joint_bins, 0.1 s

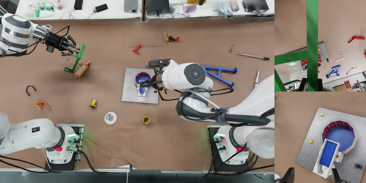R joints 23 -8 39 -142 -6 164 55, 271 -11 240, 28 38 -88, 29 -91 -30, 58. L joints 16 12 -6 -121 -53 101 -28, 501 404 229, -14 -81 -57, 92 -31 22, 16. Camera -10 28 930, 33 2 -94, 0 -100 -3

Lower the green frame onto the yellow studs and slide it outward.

128 128 128 128 128 128 128 177 127 127 127 126 124 128 128 0
